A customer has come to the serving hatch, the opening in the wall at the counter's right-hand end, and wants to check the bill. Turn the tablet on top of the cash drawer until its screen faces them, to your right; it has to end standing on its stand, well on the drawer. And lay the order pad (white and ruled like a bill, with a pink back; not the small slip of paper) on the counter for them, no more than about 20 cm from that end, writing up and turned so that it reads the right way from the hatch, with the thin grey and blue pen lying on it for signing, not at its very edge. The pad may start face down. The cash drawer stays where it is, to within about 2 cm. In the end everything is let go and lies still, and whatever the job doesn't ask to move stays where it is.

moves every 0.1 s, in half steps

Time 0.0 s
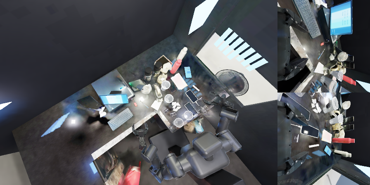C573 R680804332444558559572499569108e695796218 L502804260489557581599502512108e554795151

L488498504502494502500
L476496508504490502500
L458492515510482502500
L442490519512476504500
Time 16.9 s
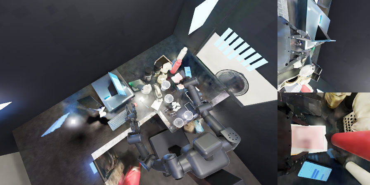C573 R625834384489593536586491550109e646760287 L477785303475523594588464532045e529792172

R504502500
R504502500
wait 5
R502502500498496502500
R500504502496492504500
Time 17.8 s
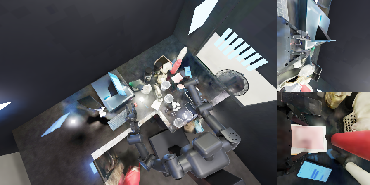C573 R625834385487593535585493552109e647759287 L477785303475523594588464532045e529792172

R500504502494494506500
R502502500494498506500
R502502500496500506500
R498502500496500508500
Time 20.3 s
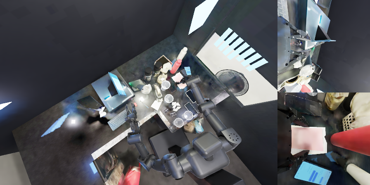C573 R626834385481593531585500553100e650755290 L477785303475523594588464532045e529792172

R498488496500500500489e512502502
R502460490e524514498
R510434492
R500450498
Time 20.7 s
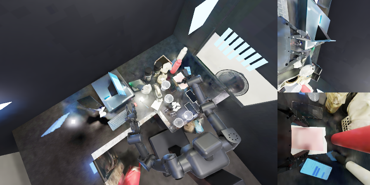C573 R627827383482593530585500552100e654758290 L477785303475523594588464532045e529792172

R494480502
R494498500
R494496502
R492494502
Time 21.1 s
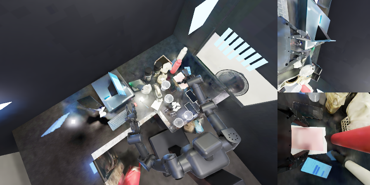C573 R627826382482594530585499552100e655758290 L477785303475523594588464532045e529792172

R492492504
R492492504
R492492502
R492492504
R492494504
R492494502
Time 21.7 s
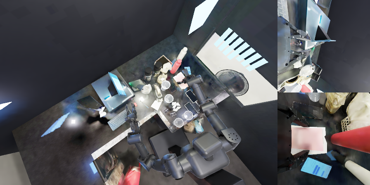C573 R627827382482594530585499553100e655758290 L477785303475523594588464532045e529792172

R492492504
R492492504
R492492502
R492492504
R492492504
R492494502
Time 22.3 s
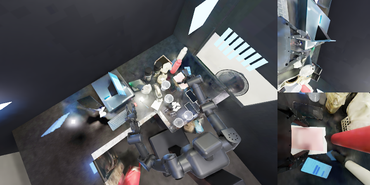C573 R628827382482594530585499553100e655758290 L477785303475523594588464532045e529792172

R490492504
R492492504
R492492502
R492492504
R492494502
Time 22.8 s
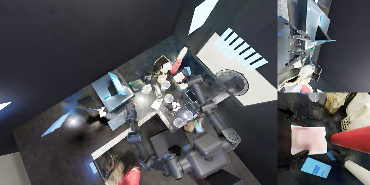C573 R627826382482594530585499553100e655758289 L477785303475523594588464532045e529792172

R492494502
R492492504
R492494502
R492492504
R492492504
R492492504
R490492504
R490492504
R492472498506494502490
R494454490510488502490
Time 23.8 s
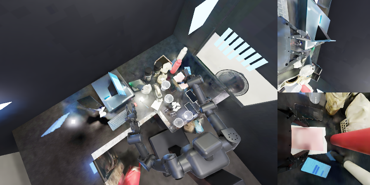C573 R627823382480593532584499554100e657760289 L477785303475523594588464532045e529792172

R502428480518482500490
R506412472522478498490
R497402464526472498490
R489400454528470500490
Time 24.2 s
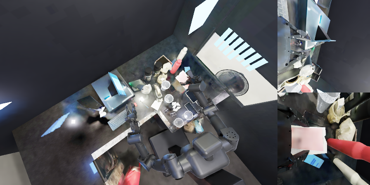C573 R628805376475587542574489566100e666770283 L477785303475523594588464532045e529792171

R481404454532468501490 L512494498502504500500
R469412451534466501490 L524488496504508500500
R453422447536464499490 L542478491508516502500
R441428445538462499490e513552448 L556470485510520504500
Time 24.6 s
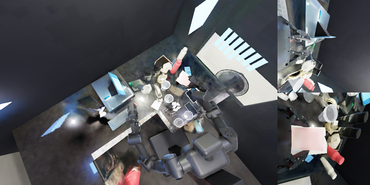C573 R622787367465575556557470576100e677777277 L483782302482519597590464523045e529792168

R433434443538460501490e499556440 L564468481510522504500
R427438439536460503490 L568466481512524504500
R429438439536462503490 L568466483512524506500
R429438439536460501490 L570468483510524506500
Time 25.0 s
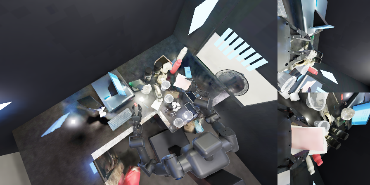C573 R608775356449559562535448578100e679786266 L498775298499510599594465504045e530791162

R429444441538460501490 L572468485512526504500
R431446443538462501490 L572468487512526504500
R431454441536462501490 L574474489512524504500
R431456443538462501490 L578474493512524504500e510504494
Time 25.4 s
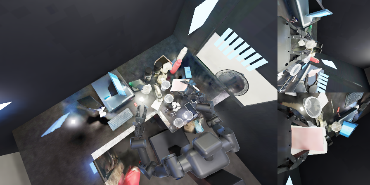C573 R594764345432542559514428568100e683790259 L512768296517501598594469484045e530790158

R433466445538462501490 L580478495510526504500e508504502
R431472445536462501490 L578474497512526504500
R431478447536462499490 L578474501514526504500
R429480447538462499490 L582478503512526504500
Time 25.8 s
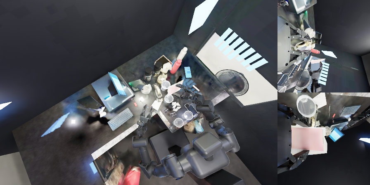C573 R579759334417527548498412547100e688790257 L528764296535494593590474464045e530790159

R427484447538462499490 L582480503512526504500
R427484447538462499490 L582478503512526504500
R433484453534466499490 L574480503512522504500
R441484457530470498490 L564484505510520504500
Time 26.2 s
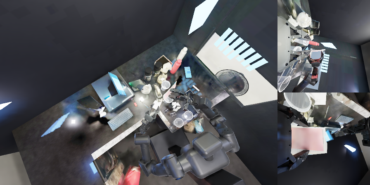C573 R565757324407518531488403522100e690786262 L544759296551488585583480448045e529791162

R456484469522478500490 L546490503506514502500
R470486480516486500490 L530492502504510502500
R484490490508492500490 L516496500
R494490494 L504498502e508506506
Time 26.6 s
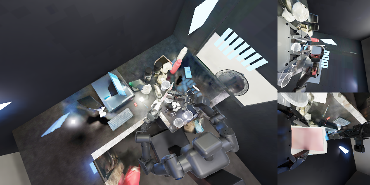C573 R560756321404516525486402512100e689784266 L549758296556487582580482442045e529791164

R498490498 Le510506504
R498490496
R498490496
R498490494
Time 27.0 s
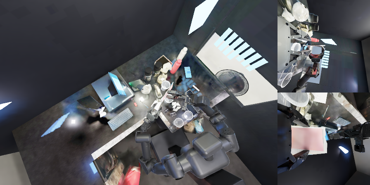C573 R560756321404516524486402512100e689784266 L549758296556487582580483442045e529791165

R498490494
R498494496
R498494498
R498494498
R498494496
R498494496
R498494496
R498494496
R498494496
R498496498
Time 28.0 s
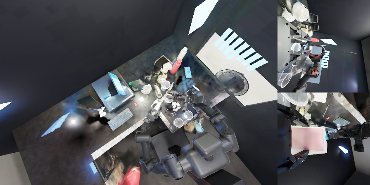C573 R560755321404516524487402512100e688784266 L549758297556487582580482442045e530792165

hold
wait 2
L516492524
L529486544
L527486536
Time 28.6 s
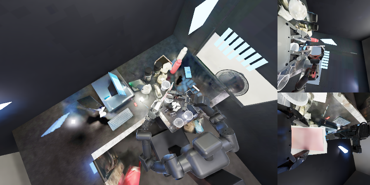C573 R560755321404516524487402512100e688784266 L552756301556487582580483442045e529792170

L523490532502502500489
L519494532502500500489
L522494530500502500491
L516496522
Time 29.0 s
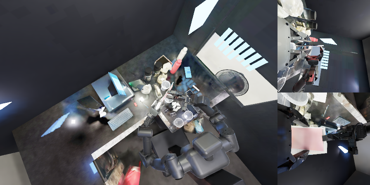C573 R560755321404516524487402512100e688784266 L556755307557486581579483442035e529793176

L512496518500500500488
L510498516500500500489
L510500514500500500492
L508500512
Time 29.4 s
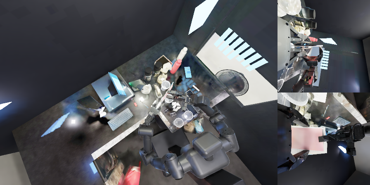C573 R560755321404516524487402512100e688784266 L558754310557486581579484441025e529793180

L508500510
L508500510
L508500510
L506502508
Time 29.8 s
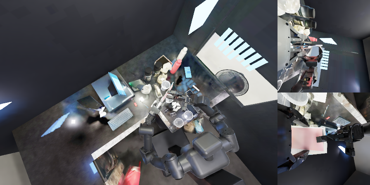C573 R560755321404516524487402512100e688784266 L559754312557486581579484441025e530793181

L502502506500500500475
L500502502500500500475
L500500500500500500483
L500500500500500500493
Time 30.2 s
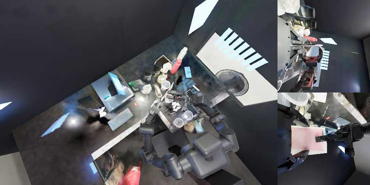C573 R560755321404516524487402512100e688784266 L559754312557486581579484441007e530793182

L500502500500500500493
L500500500500500500493
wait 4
R500500500502500500514
R500500500502500500509
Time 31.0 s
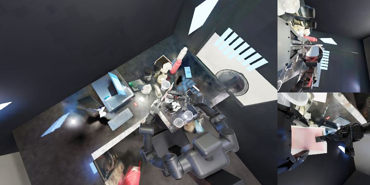C573 R560755321404515524487401511102e688784266 L559754312557486581579484441007e530793182

R502500500500500500507
hold
R502504502
R502504502
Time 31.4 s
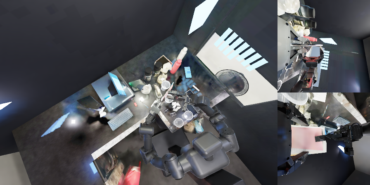C573 R560754320404515524487401511108e689784266 L559754312557486581579484441007e530793182

R502504502
R502506504
R510504498500502500500 L498502502
R518502492 L496502504
R532502485502504500500 L492502506502498504493
R540500479504504502500 L490500508504498508493
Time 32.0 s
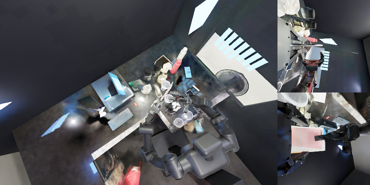C573 R564753317404513525489401510108e692784263 L558755313556487582580486442007e529793182

R542502481506506504495 L492500506510496520493
R538506487506506504495 L492500504515494532493
R530510496506506504487 L498500500523492544493
R524512504508506504489 L502498498527490552493
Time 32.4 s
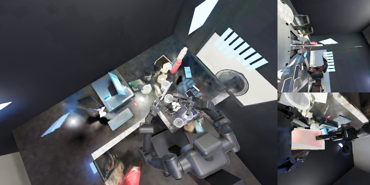C573 R570752315405507529494400505100e698785257 L556755314554490584584515448007e525791181

R522512508508506504483 L506500496527490554493
R520512508508506504487 L504502496527490554493
R520512510508508506482 L502502496527490554493
R518512510508508506487 L502502496527488554493
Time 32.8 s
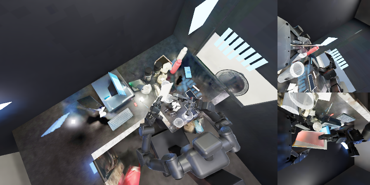C573 R574753316406500533499400498081e701786253 L555755314549494587573557462007e520788178

R518514508508506504482 L502500496527488556493
R518512508508506504488 L504500496527490556493
R518512510506506504485 L502498496527490554493e486488490
R516514508506506504490 L502498498527488554493e488490492
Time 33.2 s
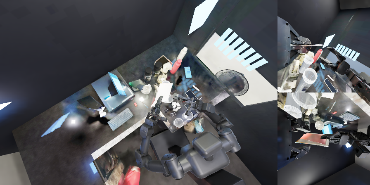C573 R577753318407494537504400492064e703787250 L554755314543496590545588483007e516784175

R512512508504504502491 L502498496529488554493
R508512506502502500495 L502500496527490554493
R506508506 L502502496523490548493
R504508504 L502498498521490542493
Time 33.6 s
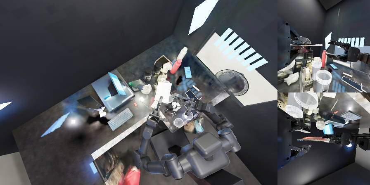C573 R578754318408492537505401490057e704787248 L554755314537494593510599503007e513781174

R502506502 L504498496516494530493
R502506502 L502498498510496520493
R502508502 L500498498506498510493
R502508504
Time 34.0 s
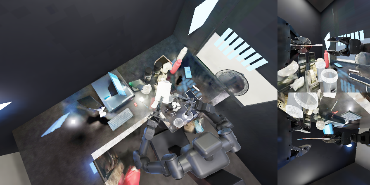C573 R578754318408492537505401490057e704787248 L554755313536492593497600509007e512780173

R502506504
R502506504
R502506504
R502506504
R502506504
R502504502
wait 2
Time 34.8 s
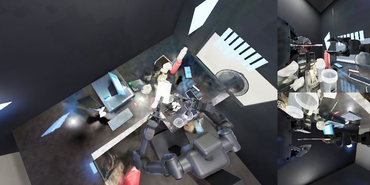C573 R578754318408492538504401490057e704787249 L554754313536492593497599510007e512780173

R480502508500500500483
R464502515500500500483
R460496515500498502487
R476494510500498502495
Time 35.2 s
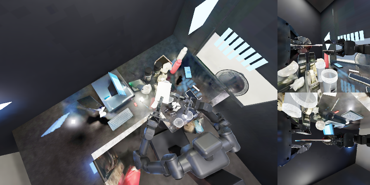C573 R573755321408493537504401491041e699788252 L554754313536492593497599510007e512780173

R480494508500500500482
R478496506500500500483
R478494506500498502487
R482496506500498500495
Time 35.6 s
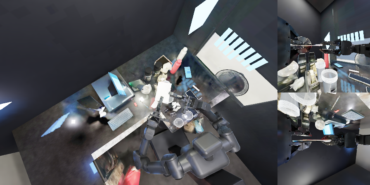C573 R569755322407493537504401491025e696788254 L554754313536492593497599510007e512780173

R486496506
R488496504
R488496502
R488496502
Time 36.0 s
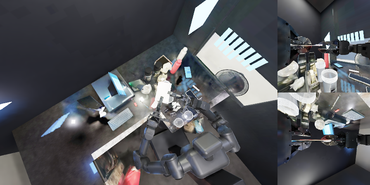C573 R567754323407493537504401491024e694788255 L554754313536492593497599510007e512780173

R488498504
R490498504
R494496500500500502476
R498496500500500502476
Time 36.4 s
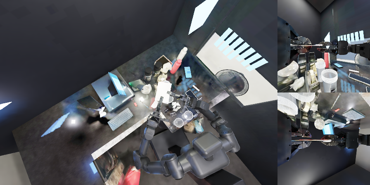C573 R566754324407493537504401490012e693789256 L554755313536492593497599510007e512780173

R498498500500500502484
R498500500500500500494
R498500500500500500494
R498500500500500500494
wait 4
L502500500500500500523
L502500500500500500523
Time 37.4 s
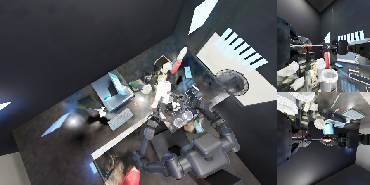C573 R566754324407493537504401490007e693789256 L554754313535492593497599510015e512780173

L502500500500500500520
L500504502498500500508
hold
hold
